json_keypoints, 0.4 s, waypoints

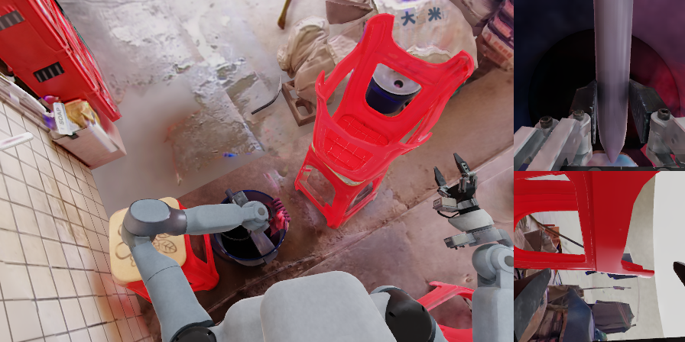R 352 -527 823, 100 4 0, 0 2 100, 101. L 408 75 362, 25 11 -96, 41 -91 0, 24. Camera 105 72 1637, 36 -7 -93, -18 -98 0
{"right": {"points": [232.1, -531.7, 822.3, 352.2, -527.7, 762.1, 351.7, -525.6, 883.2]}, "left": {"points": [377.4, 61.1, 477.6, 416.7, 54.5, 362.2, 398.6, 94.9, 362.3]}}

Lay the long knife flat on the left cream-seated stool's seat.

{"right": {"points": [232.0, -532.0, 822.6, 352.0, -527.9, 762.1, 351.8, -525.8, 883.3]}, "left": {"points": [375.3, 60.9, 495.9, 409.4, 65.4, 380.5, 401.3, 83.7, 380.6]}}
